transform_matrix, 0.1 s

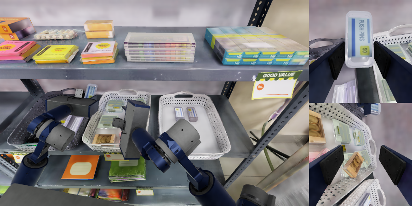R 470 180 148, 72 51 -47, 59 -11 80, 59. L 584 387 122, 89 13 -44, 8 -99 -13, 44. Base. Head 10 42. Camera 115 11 552, 74 11 -67, 15 -99 0
right matrix: -0.354 0.593 0.723 0.470 0.852 -0.114 0.510 0.180 0.385 0.797 -0.465 0.148; gripper: 0.059
left matrix: 0.450 0.080 0.890 0.584 -0.083 -0.988 0.131 0.387 0.889 -0.133 -0.438 0.122; gripper: 0.044
base: 0.000 0.000 0.000
head: 0.174 0.731

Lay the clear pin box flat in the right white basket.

right matrix: -0.400 0.561 0.725 0.463 0.850 -0.070 0.523 0.189 0.344 0.825 -0.449 0.151
left matrix: 0.402 -0.241 0.883 0.569 -0.390 -0.918 -0.073 0.360 0.828 -0.315 -0.464 0.123; gripper: 0.000
